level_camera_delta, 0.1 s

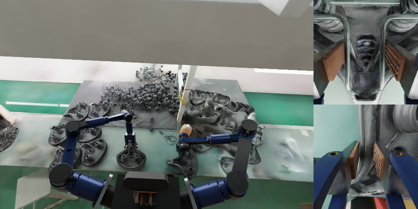R 239 1156 361, 11 99 -7, 76 -12 -63, 18. L -186 1137 378, 2 88 -48, -100 2 -1, 48. Camera 1224, 2 79 62, 100 -3 0

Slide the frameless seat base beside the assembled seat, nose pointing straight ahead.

R500500500500500500482 L498502500501504503455
